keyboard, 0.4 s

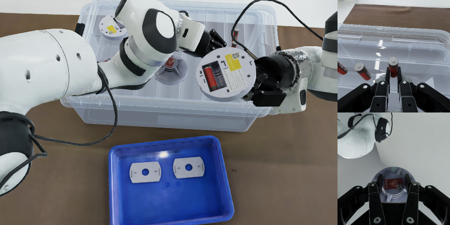R 94 456 315, -75 -44 -49, 59 -11 -80, 45. L 171 696 564, 81 58 0, 1 -1 -100, 13. Camera 910, -1 87 50, 100 1 0

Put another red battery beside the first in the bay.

R> x40 L> a28 r43 s31 k12 q3 j3 x13
